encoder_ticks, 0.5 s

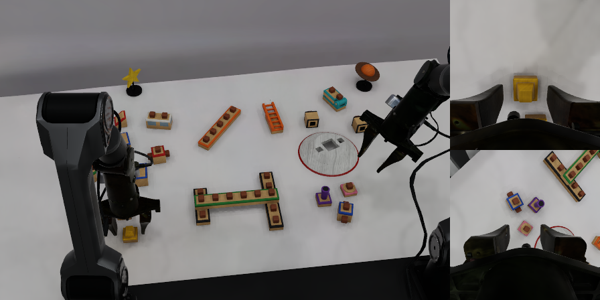R joints -9 100 -53 29 57 20, 279 -249 148, -4 40 -92, 71 66 25, 43. L joints -9 109 -37 6 23 -13, 239 280 37, 0 0 -100, 3 100 0, 53. Camera -489 151 1047, 68 -7 -73, -11 -99 0
1943,3189,1439,2377,2692,2275,43,1945,3287,1628,2117,2309,1903,53

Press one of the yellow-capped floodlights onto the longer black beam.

1943,3189,1439,2377,2692,2275,44,1951,3337,1632,2136,2252,1886,54
